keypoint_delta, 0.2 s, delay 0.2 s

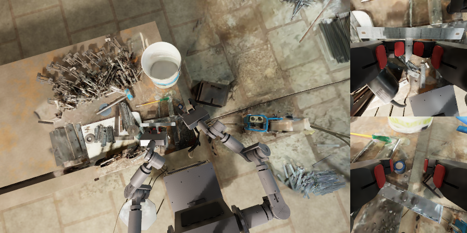R 73 1397 230, -34 76 55, 85 0 52, 106. L -149 1368 31, 1 94 35, 100 0 -2, 2. Camera 1420, 0 100 9, 100 0 0

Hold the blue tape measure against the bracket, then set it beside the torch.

R495501499 L504500500496499500505499500
